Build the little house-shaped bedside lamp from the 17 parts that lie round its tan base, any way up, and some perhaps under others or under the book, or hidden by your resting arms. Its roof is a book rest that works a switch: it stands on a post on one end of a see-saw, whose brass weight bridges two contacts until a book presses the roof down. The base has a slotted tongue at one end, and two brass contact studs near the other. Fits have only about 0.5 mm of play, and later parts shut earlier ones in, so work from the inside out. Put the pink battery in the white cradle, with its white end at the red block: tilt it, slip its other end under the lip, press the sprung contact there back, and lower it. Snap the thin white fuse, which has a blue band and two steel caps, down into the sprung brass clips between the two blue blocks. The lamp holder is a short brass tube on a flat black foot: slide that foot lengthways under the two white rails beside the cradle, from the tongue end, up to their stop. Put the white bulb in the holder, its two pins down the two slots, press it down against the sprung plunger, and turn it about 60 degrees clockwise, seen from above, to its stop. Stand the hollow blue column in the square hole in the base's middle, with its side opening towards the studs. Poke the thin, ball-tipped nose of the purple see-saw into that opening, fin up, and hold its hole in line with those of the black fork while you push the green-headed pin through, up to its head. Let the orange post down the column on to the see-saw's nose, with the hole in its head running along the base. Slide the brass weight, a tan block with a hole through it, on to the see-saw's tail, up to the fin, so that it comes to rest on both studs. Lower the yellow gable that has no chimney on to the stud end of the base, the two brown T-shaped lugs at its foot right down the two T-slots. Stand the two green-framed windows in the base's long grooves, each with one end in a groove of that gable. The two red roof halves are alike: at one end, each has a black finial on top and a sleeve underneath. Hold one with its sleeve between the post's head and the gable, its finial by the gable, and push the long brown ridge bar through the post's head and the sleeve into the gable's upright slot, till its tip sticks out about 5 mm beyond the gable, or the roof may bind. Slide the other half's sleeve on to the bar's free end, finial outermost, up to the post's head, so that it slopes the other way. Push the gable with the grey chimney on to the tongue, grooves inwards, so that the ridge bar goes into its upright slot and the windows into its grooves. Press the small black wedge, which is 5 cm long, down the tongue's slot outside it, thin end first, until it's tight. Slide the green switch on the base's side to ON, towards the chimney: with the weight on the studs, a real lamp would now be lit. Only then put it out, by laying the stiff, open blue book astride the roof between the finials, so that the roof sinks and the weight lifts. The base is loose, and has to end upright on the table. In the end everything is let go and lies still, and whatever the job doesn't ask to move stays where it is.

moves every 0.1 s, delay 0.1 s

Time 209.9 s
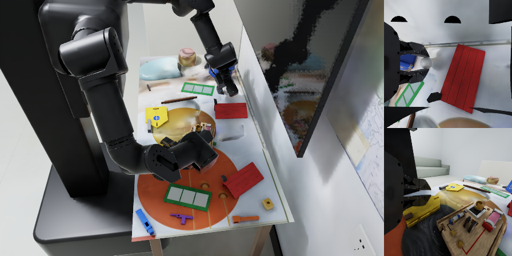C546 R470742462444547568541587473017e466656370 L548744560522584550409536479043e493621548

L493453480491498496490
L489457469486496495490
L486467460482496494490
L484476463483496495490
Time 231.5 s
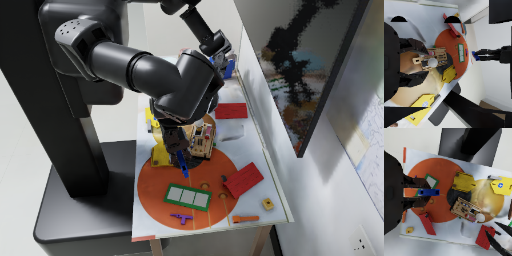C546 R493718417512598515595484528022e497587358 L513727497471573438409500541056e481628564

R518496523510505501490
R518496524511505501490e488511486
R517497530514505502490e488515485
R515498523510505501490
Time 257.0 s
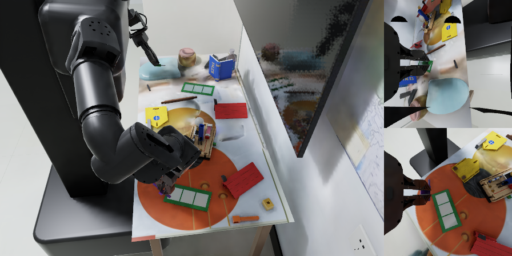C546 R475737399481597513578523442013e469613338 L455718579548586482504519598012e379591579

R496501511496503504490 L508498476498502500490
R494501510496502504490 L507499476497502500490
R491501510492504506490 L510500470497502500490
R490501515492505507490 L513499462496502500490
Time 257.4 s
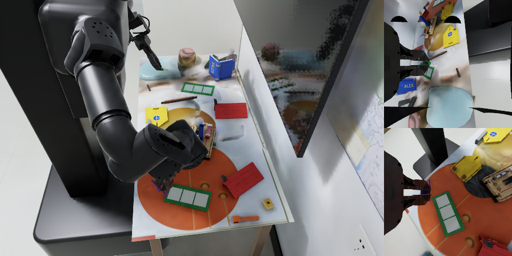C546 R472737402476597506574522437013e474618343 L458718570547585478506521598012e381591581

R495501510496503505490 L509499476
R495502508496502505490 L509499476498502500490e512502508
R492501510493504506490 L510501470498502500490e516504511
R491501514492505507490 L512500462496502500490
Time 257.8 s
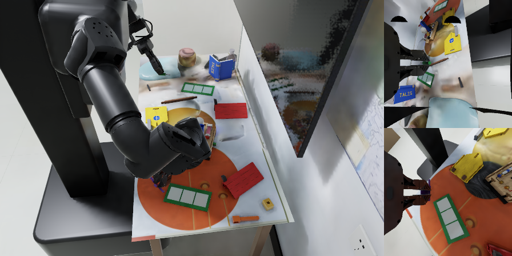C546 R469738406468595498569522431013e480624349 L462717559547585475507524597012e385593584

R494502509495503504490 L506500476497501500490
R495502509495503504490 L509500476497502500490
R492501510493505506490 L511501471497502500490
R492502514492505507490 L514500463496502499490
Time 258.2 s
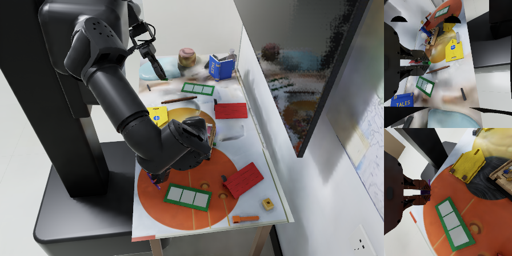C546 R465738410459591490562520424013e486629357 L466718546546584470509529595012e390596587

R495502508495503504490 L508500476
R495502509495502504490 L508501476498502500490
R492502510492504506490 L511502470498502500490
R491503514492505507490 L514501462496502500490
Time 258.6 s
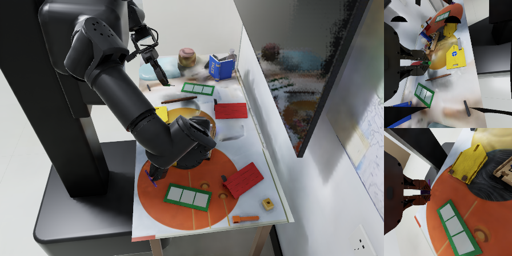C546 R463738413453587484558517420013e489632363 L470718537545583468510531595012e397600590

R495502508495503504490 L508501476497501500490e524507508
R495503508495503504490 L508501477498502499490
R492503511492505506490 L509504471498502500490
R491503513491505507490 L510504464496502501490
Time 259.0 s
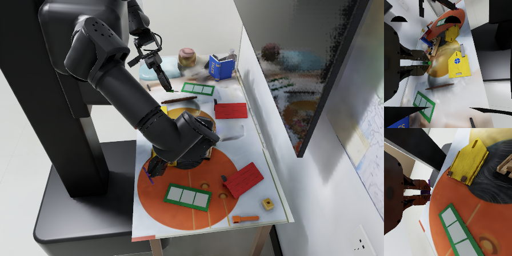C546 R460739417446581479552513416013e492636371 L474719526545582464512534593012e408604594

R493503508495503504490 L507502478
R493506507495503504490e498512514 L507504480498501500490
R491507509492504506490 L510506472498501500490
R488509514492505507490 L511506465497503500490
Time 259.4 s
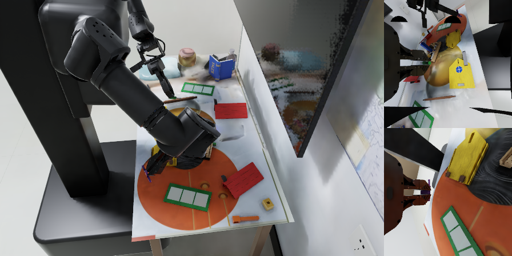C546 R458740420439575474546508412013e493639379 L478720515544581461513538592012e422609595

R492506509495503504490 L505505479
R496503503 L505506481498501500490
L509508473498501501490
R498500501 L510508466497502501490
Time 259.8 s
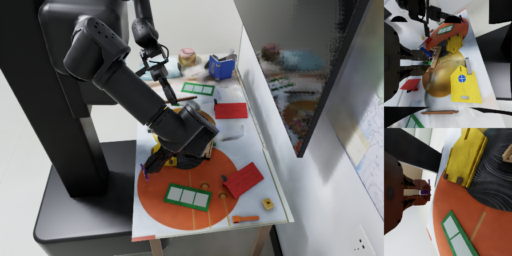C546 R456742423435570472543505410013e493643385 L481722504543579457514541590012e437614594

R498500501 L508505480
R498500501 L507507481499501500490
R498500501 L510511473498501500490
R498500501 L513510465497502499490
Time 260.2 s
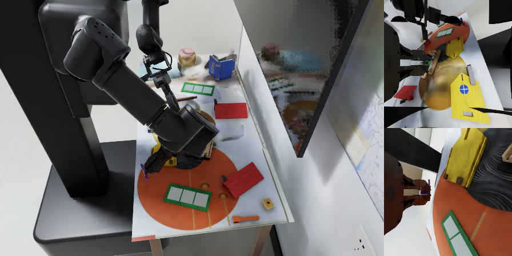C546 R456742423435570472543505410013e493643385 L485725494542578454515544588012e450620589

R498500501 L507508481
L507510481498501500490
L509515476498501500490
L511514471497502499490
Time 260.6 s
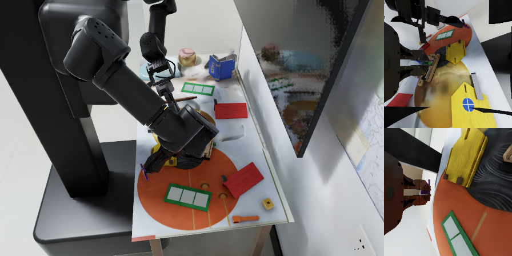C546 R455742423434570472543505410013e493643385 L489730482541577450517547587012e460627582

L508511482
L506513489
L505515490
L503514491499500500490
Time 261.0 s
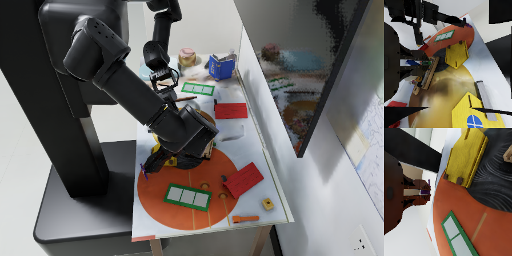C546 R455742423434570472543505410013e493643385 L491735476541576449518548586012e465632576

L503511493
L503509495
L503507495
L503506496499501500490
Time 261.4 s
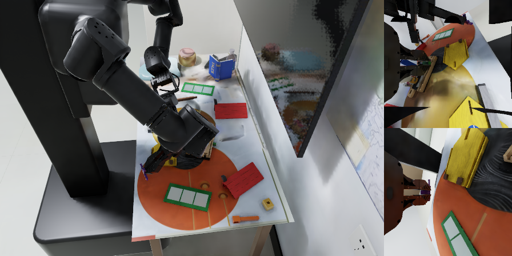C546 R455742423434570472543505410013e493643385 L492739474540576448518549585012e466636573

L502506496
L502506496
L502506495
L503504496
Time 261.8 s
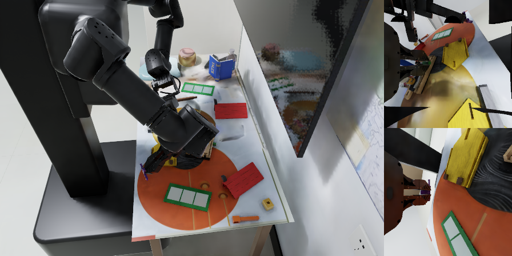C546 R455742423434570472543505410013e493643385 L492741473540575448519549585012e467637571

L502501498
hold
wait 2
R500509500
R500516500
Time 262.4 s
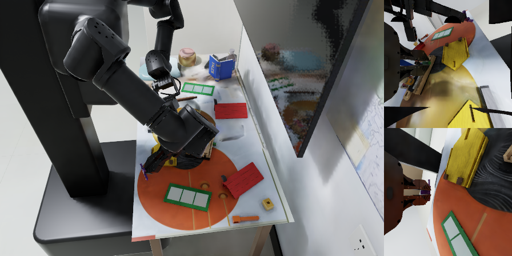C546 R455742423434570473543505410013e493643385 L492742472540575448519549585012e467638571

R500513500
R500510500
R501510500501500500490
R500510499
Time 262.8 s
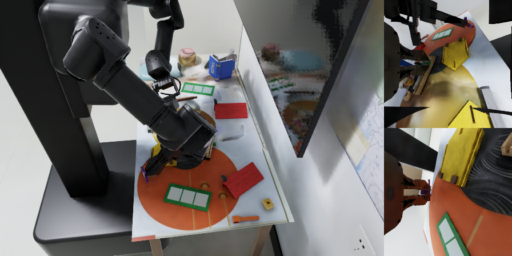C546 R455748423434570473543505410013e491646389 L492742472540575447519550585012e467638570

R501508500
R500506501
R501505500
R501504500
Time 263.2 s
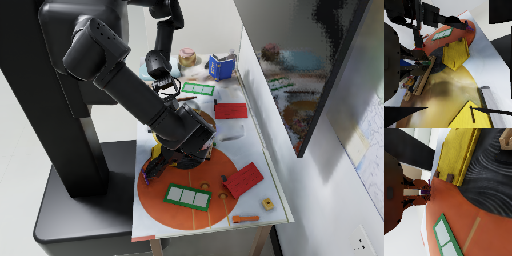C546 R455751423434570473543505410013e491647391 L493742472540575447519550585012e467638570

R501503500
R500503500
R500503500
R500503500
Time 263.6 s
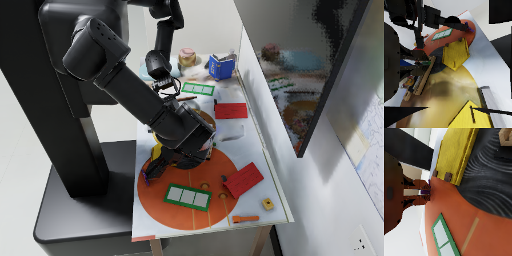C546 R455752423434570473543505410013e490648392 L493742472540575447519550585012e467638570

R501502501
R501502501
R501502500e496503498
R501502500e496503498
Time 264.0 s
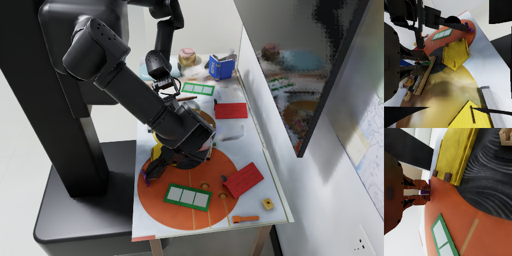C546 R455752423434570473543506410013e490648393 L493742472540575447519550585012e467638570

R501502501
hold
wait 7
R501502500500500499518
R501502500500500499518
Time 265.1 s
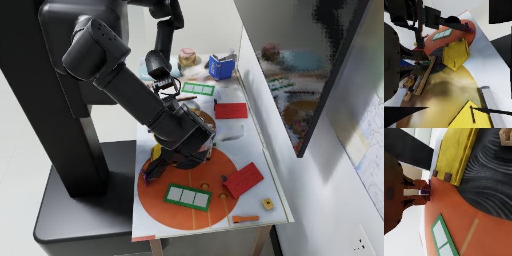C546 R455752423434570473543506410014e489649393 L493742472540575447519550585012e467638570

R500501500501500500515
R500500500501500500507
hold
hold
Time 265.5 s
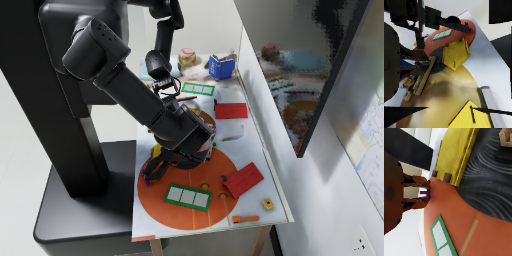C546 R455753423434570473543506410030e489649392 L493742472540575447519550585012e467638570

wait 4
R504497501
R506494503
R512488505
R516484506
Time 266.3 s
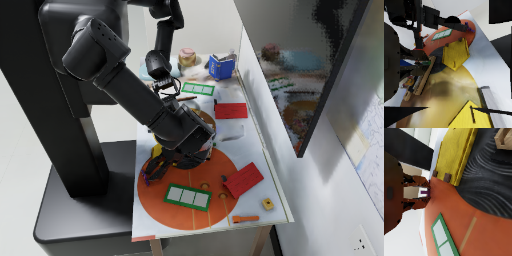C546 R457751424434570473543506410030e490648392 L493742472540575447519550585012e467638570

R522479508
R524475509
R518481505506496497500
R510489500512491495500
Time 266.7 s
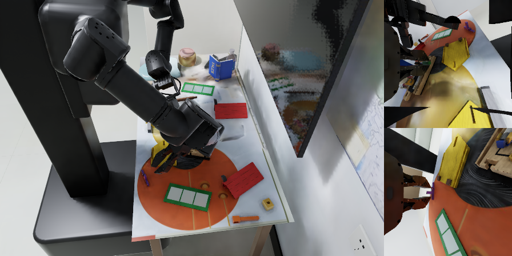C546 R464743427435571474544507410030e494644391 L493742472540575447519550585012e467638570

R503492498515490495500
R501494499516490494500
R499495497515490494500
R496496497515490495500
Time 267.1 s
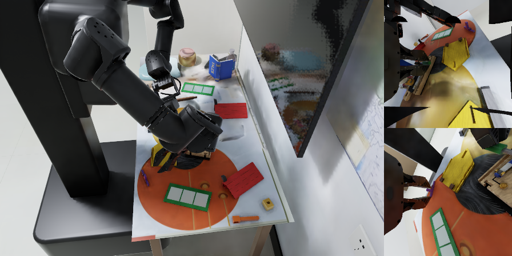C546 R466741425446582482559521422030e493640380 L493742472540575447519550585012e467638570

R496496497515490495500
R496496497515490495500
R495497497515490495500
R495497496515490495500
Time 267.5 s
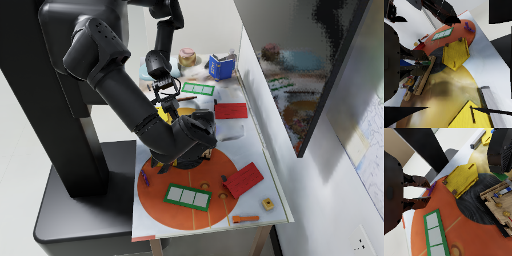C546 R465740424456589493572531438030e488638368 L493742472540575447519550585012e467638570

R494497496515490495500
R495497496515489495500
R494497495514489495500
R494497495514490495500
